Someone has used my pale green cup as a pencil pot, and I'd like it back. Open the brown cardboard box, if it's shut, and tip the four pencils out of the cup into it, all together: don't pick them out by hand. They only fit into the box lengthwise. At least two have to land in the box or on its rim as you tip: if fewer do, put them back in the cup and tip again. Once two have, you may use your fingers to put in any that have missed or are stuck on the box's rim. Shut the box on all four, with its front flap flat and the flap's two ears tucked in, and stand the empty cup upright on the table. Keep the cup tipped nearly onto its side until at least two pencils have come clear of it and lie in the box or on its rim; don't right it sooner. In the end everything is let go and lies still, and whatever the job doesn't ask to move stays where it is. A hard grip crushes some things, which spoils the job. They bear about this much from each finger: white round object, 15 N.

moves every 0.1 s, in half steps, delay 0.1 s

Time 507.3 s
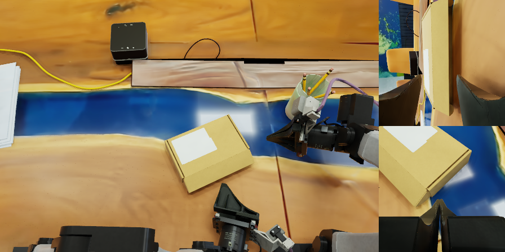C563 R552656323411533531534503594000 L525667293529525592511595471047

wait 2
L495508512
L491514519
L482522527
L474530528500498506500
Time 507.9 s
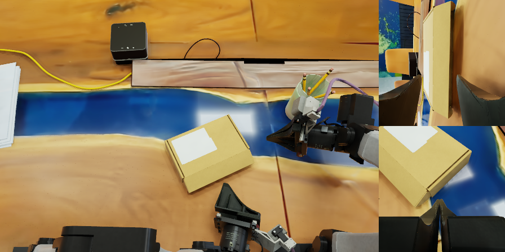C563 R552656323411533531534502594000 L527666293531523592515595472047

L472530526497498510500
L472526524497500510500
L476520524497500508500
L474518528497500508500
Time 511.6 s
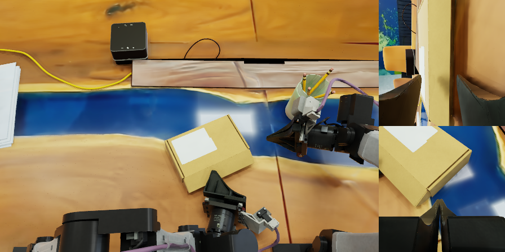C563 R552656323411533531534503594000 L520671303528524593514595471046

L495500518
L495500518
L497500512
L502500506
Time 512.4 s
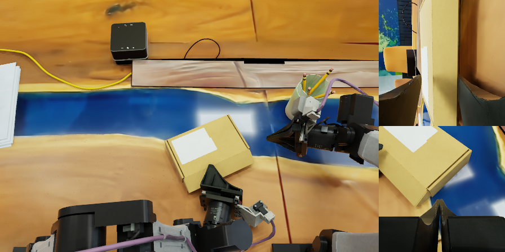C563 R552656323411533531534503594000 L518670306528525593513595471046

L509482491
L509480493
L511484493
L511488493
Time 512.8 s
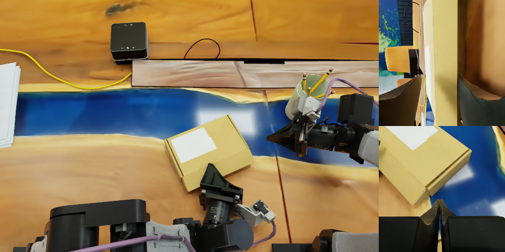C563 R552656323411533531534503594000 L518667306528525593511595471046

L511492493502502498460
L511494493502502498460
L511494493500502498472
L509496493500502498495
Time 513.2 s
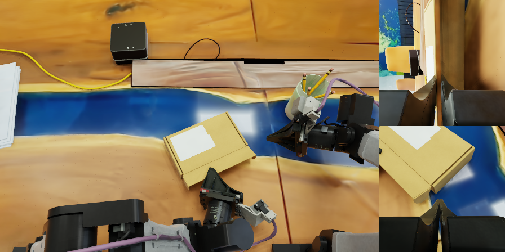C563 R552656323411533531534503594000 L518667306528525593512595471003

L509496493
L509496493
L509496493
L506496496
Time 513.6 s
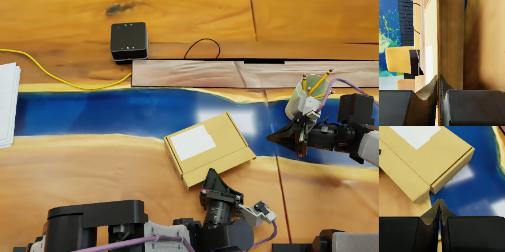C563 R552656323411533531534503594000 L518667306528525593511595471002

L506496498
L504496500
L504496500
hold
hold
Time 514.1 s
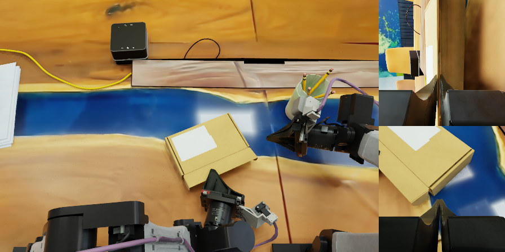C563 R552656323411533531534503594000 L519666305529525592512595471002

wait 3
R496504502 L498486502494500498498
R492506501 L498472502488500495498
R488510501 L497448508481500487498
R484514495 L501432516475500478498
R485520489492500501500 L500424526470500474498
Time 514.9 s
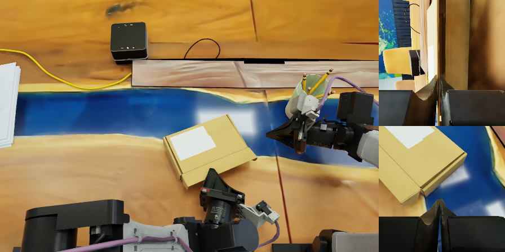C563 R551655326411532532534498594000 L518661304529531591509593465002

R483526483488502503500 L495426538468498472498
R483530481488502503500 L493436544468498474498
R483532479486502503500 L491444543468500476498
R483530479486502501500 L491456543469502480498
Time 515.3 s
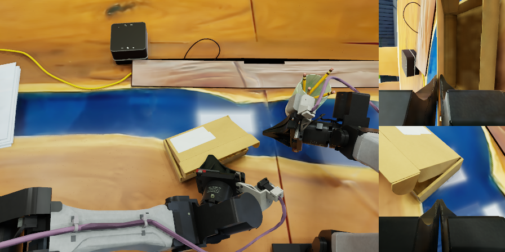C563 R549655327411531533533496594000 L516647309531542585519585451002

R483532481486502501500 L493462542473502482498
R485532481486502501500 L498474534477502484498
R485532481486502501500 L500484528481502487498
R477532484484502501500 L501494518489502491498
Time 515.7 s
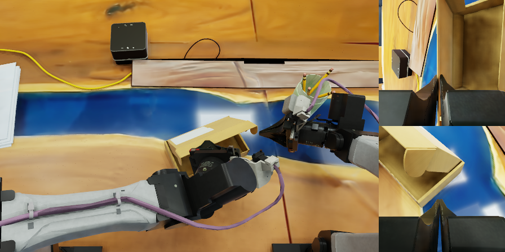C563 R547656327411531533533495594000 L513640314534550580525577441002

R469532488484502501500 L501500514492502493498
R459534491482502503500 L501502510
R455540491478504502500 L499502510
R455548491474506502500 L499502510
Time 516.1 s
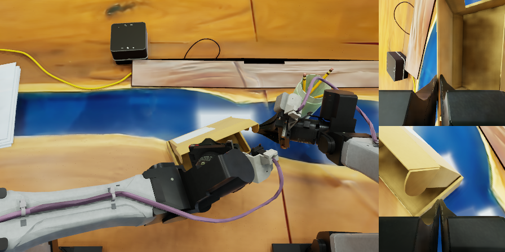C563 R542655329410529533531491594000 L514640315536552578526574438002

R457552491472506500500 L497502512
R470560492474508500500 L497502510
R479566491476506500500 L500502506
R483568485476502500500 L504502500
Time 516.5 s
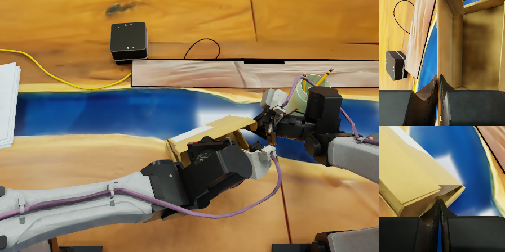C563 R536657333411529534533492594000 L513639316536552578527574438002

R488560477476502500500 L506502498
R492552473480500499500 L504500500
R496550474482500499500 L504500500
R498556474484498499500 L504500500
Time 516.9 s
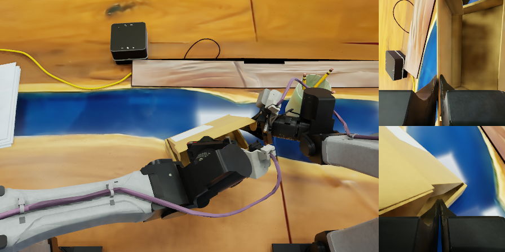C563 R535660334411530534535495594000 L513640317536553577527573438002

R498560474484498499500 L504500500
R500558472484498499500 L504500498
R500556472486498499500 L504500498
R500548470486498499500
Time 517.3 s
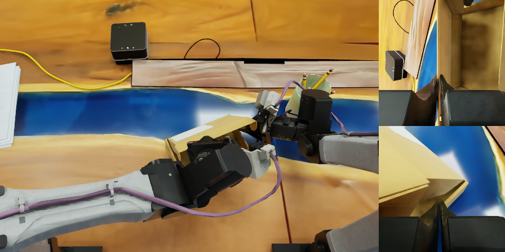C563 R535663334411531534535497594000 L513640317536552577527573438002

R500544470486498499500
R498538470488498499500
R498538470488498499500
R498540470488498499500
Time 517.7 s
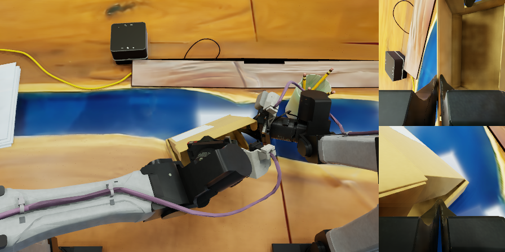C563 R535664334411531534535497594000 L513640317536552577527573438002

R498538470486498499500
R498534472488498499500
R498532474488498499500
R498532474488498499500
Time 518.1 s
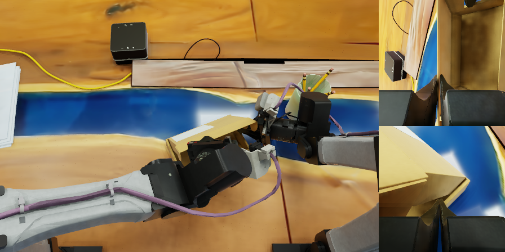C563 R535665334411531534535497594000 L513640317536553577527573437002

R498532474488498499500 L495492512496498500498
R498532474488498499500 L490482523490498495498
R498532474488498499500 L485474537484500493498
R498532476488498497500 L476466550481498489498
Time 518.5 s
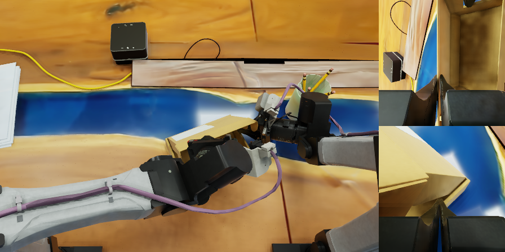C563 R535665334411530534535497594000 L513639317537556574526571434002

R496532474488498497500 L468462564479496485498
R496532474488498497500 L465462572477494482498
R498530478486500499500 L468478560473500484498
R500530478484502499500 L474484550471504484498
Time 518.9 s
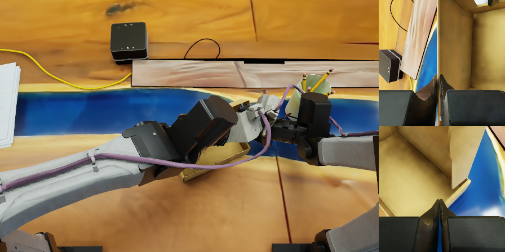C563 R535665333410530533533495594000 L508634328537561570533561428002

R501530480484502497500 L480492551473506484498
R503530482484504497500 L480496555475506484498
R503528486486504497500 L480500551477506484498
R503528486486504497500 L483504547477506486498
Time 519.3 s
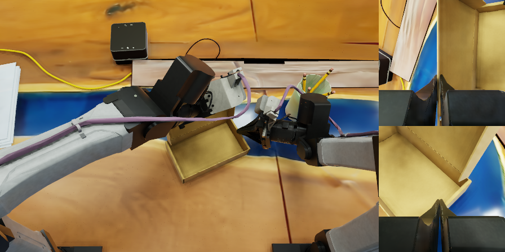C563 R535665333410529532532495595000 L503633338542568560537547420002

R503528486486504497500 L489504537483506489498
R503528484486504497500 L494502530487504489498
R505526488486506497500 L497498516492504493498
R508522495488506497500 L497498508496502496498
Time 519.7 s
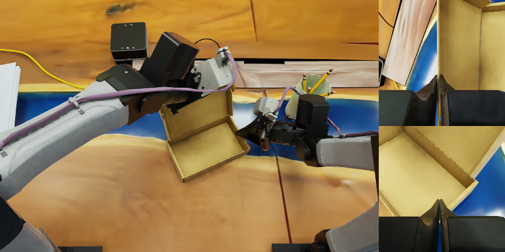C563 R534666331409529530531497595000 L500635344546571553539538416002

R511500493490508497500 L498496504
R513476491490508497500 L498496504
R539468481492508495500 L498496504
R563458484502508496500 L496498504
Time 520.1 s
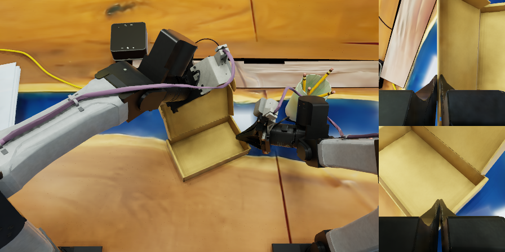C563 R534666327409533527531506595000 L501634344548571552538536415002

R556456504516506497500 L492504501
R557448516526510498514 L490508501
R561446512524514498507 L490510499
R567444519522530496512 L492510497
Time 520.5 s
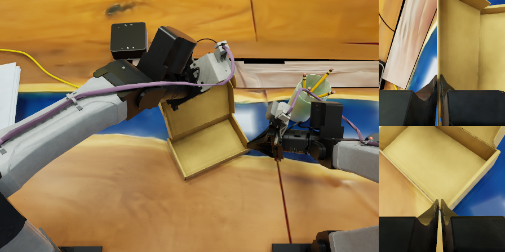C563 R542665322411536529535513593005 L501633345548570553539536416002

R564444528522540494506 L494508496
R558444530517546493517 L496508494
R560448530508552497512 L498508494
R562450530506556496517 L498508494
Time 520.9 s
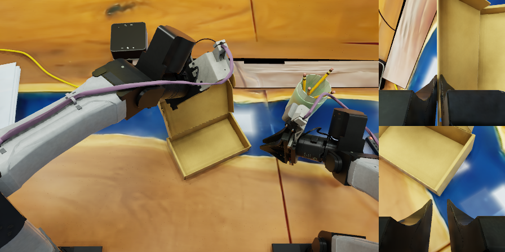C563 R550661322419537546552507585022 L501633346548570553540536416002

R564452530504560496511 L498508494
R566452535506560496516 L500506494
R568452537506560496510 L500506494
R569456539506560496515 L500506496
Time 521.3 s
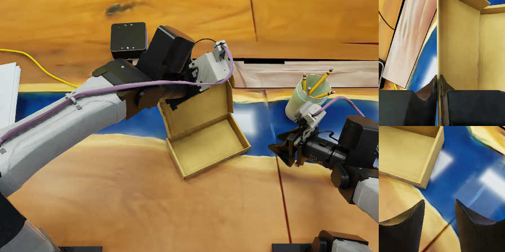C563 R557659323435541564572506569042 L500633345548570553540536416002

R569458539506562496510 L500506496
R571462541506562496515 L500506496
R571462543508560497510 L498506498
R569462545510560495513 L498506498
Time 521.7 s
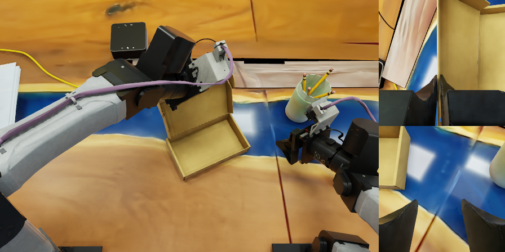C563 R566659326456546578589506546060 L500633345548570552540536416002

R565462545512558495508 L498504498
R563462544512556495513
R559466542510550497509
R554466538510544497505
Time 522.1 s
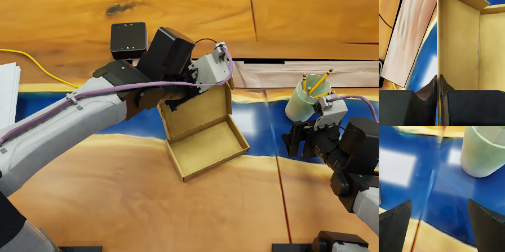C563 R573659330478548585597504523076 L500634345547571552539536415002

R542458535514532497500
R536448537518526497508
R531446538518524497508
R529446538518524499505
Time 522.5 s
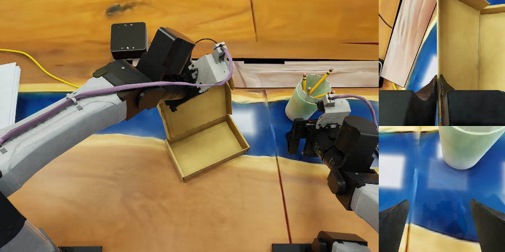C563 R578662331492552585600502508084 L500634345547571552539536415002

R529442542520524499500
R529438544522524498500
R527436544520520497500
R521434542522516498500
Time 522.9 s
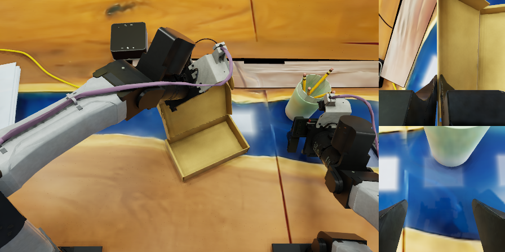C563 R580664331500554584600501499086 L500634345547571552539536415002

R517430543524510500500
R513428541524508500500
R511428541524506500500
R511428541524506500500
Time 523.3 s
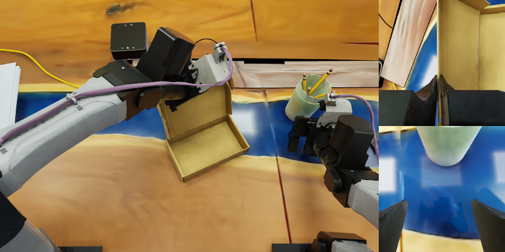C563 R581664331503554584600500496086 L500634345547571552539536415002

R509428541524506500500
R508438533520504499500
R507458519514502499500
R503476510508502501500
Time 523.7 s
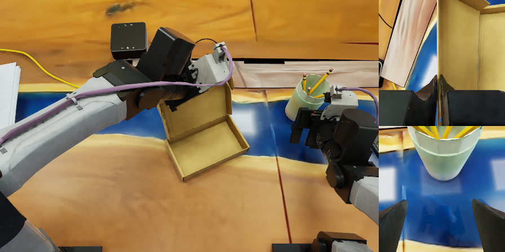C563 R582658336505547588600500494086 L500634345547571552539536415002

R502490504
R502496502
hold
hold
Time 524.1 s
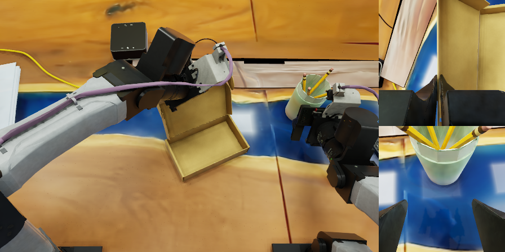C563 R582656336505545589600501494086 L500634345547571552539536415002

R504514526510500499500
R509528551520500497500
R506554532506500498500
R507590515494500500500
R509584517500502500500
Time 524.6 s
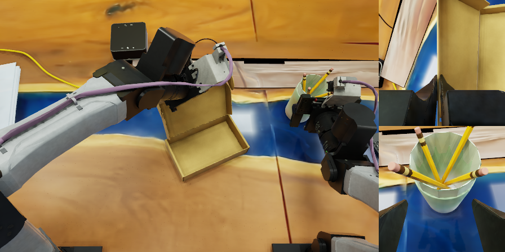C563 R583653347506529596600501494086 L500634345547571552539536415002

R511584517498502500500
R508586507490500499500
R504568504490500499500
R504552506492500499500
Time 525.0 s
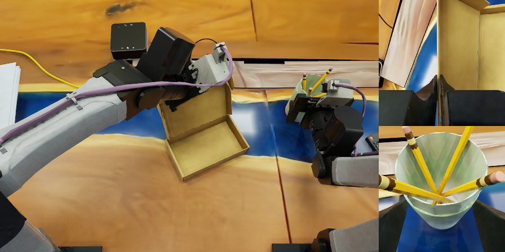C563 R584659354507522597600500493086 L500634345547571552539536415002

R504538506494500500500
R503528510
R503524510496498500500
R501524510
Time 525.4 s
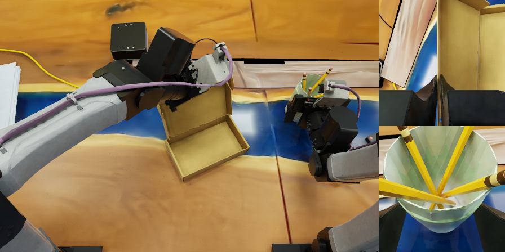C563 R584662356507522597600500492086 L500634345547571552539536415002

R501526510496498500500
R503526510
R501528508
R502526500
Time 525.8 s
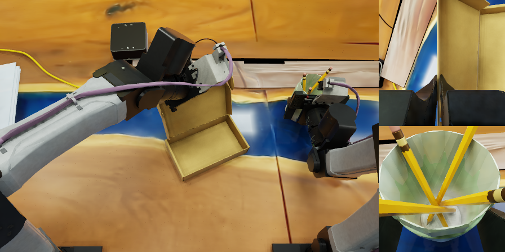C563 R585662359508520598600500492086 L500634345547571552539536415002

R500526496
R500524494
R500524494
R500524494
R500524494
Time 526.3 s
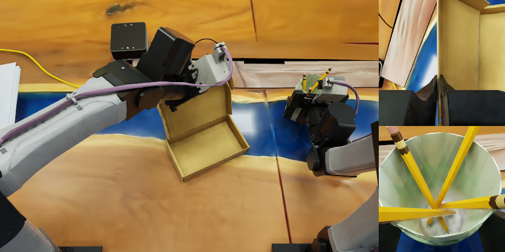C563 R585663359508520598600500492086 L500634345547571552539536415002

R500520494
R500514494
R500508496
R500506496
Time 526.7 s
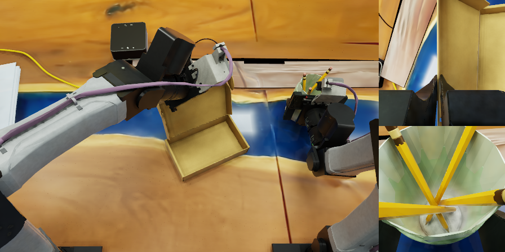C563 R585665359507522597600500492086 L500634345547571552539536415002

R500506496
R500506496
R500504496
R500502496
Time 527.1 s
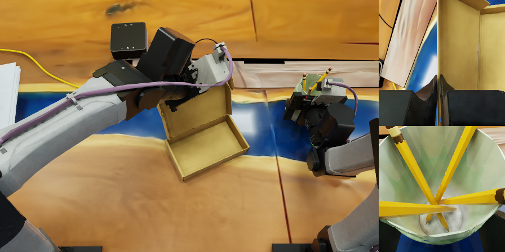C563 R585665359507522597600500493086 L500634345547571552539536415002

R500502496
R500502496
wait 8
R500498500502500500495
R500498500502500500495
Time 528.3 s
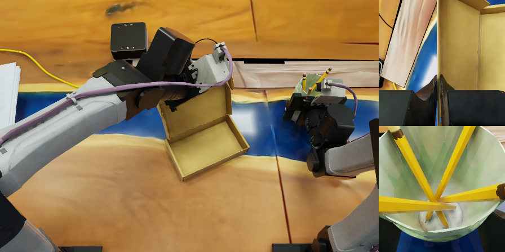C563 R585666358507523597600500493086 L500634345547571552539536415002

R500498502502500500491
R500498502502500500491
R498498502502500500491
R498498502502500500495
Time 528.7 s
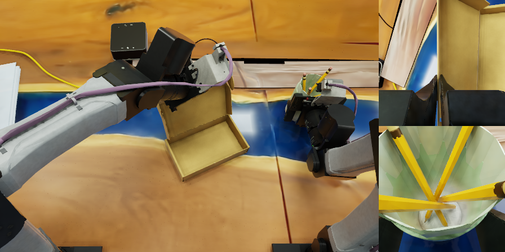C563 R585665358507523597600500493081 L500634345547571552539536415002

R498500502502500500495
R498500502500500500495
R498500504500500500506
R484460495497486492500
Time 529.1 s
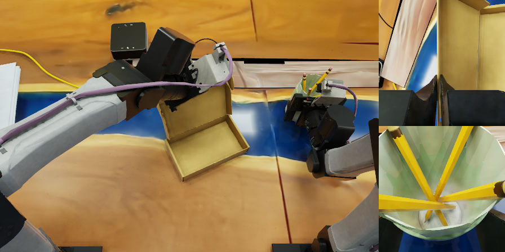C563 R585665358507522597600500493081 L500634345547571552539536415002

R473422488493474481500
R461406483494462474500
R454394495506454468500
R453402507512450467500
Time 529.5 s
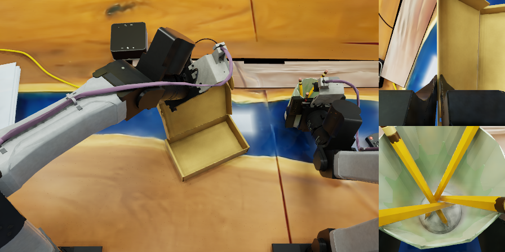C563 R582664352499537593600494504082 L500634345547571552539536415002

R453410511514448467500
R453420509514448467500
R451424507514448469500
R451422507514448469500
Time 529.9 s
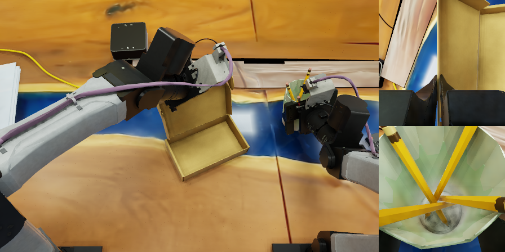C563 R576661348482544588594482528082 L500634345547571552539536415002

R447420508514448469500
R447418508516446469500
R447418508518446469500
R449420509518446469500
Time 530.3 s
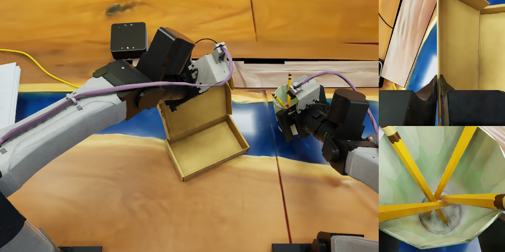C563 R570660344468554578582474551082 L500634345547571552539536415002

R449422509516446469500
R449424509516446471500
R449424509518446471500
R449424507518446473500
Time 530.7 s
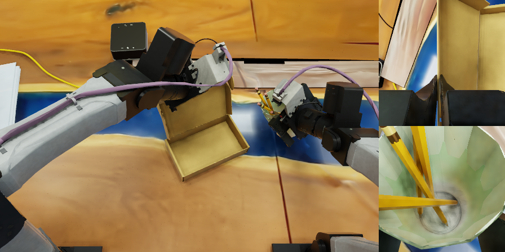C563 R564659340458564565562468572082 L500634345547571552539536415002

R449428507516446473500
R449430507516448473500
R449436507516450473500
R451448507514456473500
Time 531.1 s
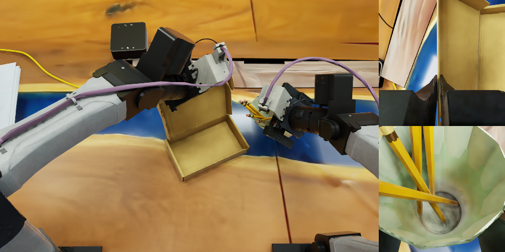C563 R558655336453572551537464586082 L500634345547571552539536415002

R457458507514462469500
R461466507516470467500
R463468509518476465500
R467472510521484463500
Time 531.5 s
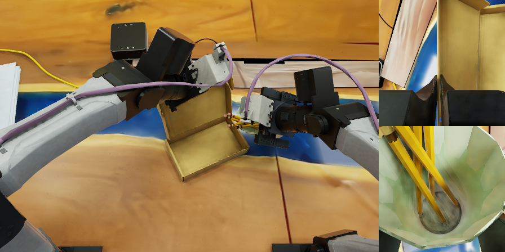C563 R551654333455579541512459591082 L500634345547571552539536415002

R469474512521490461500
R473476512525496460500
R477476514527500458500
R479476517529504458500
